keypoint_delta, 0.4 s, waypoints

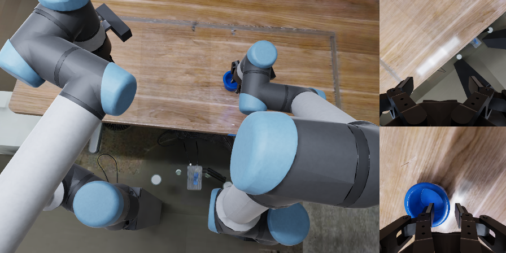R 185 910 461, -7 98 17, 34 18 -92, 32. L -207 646 366, 1 100 4, 68 2 -73, 85. Camera 969, 1 95 31, 100 -1 0

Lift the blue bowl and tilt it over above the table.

R501523500 L500500500
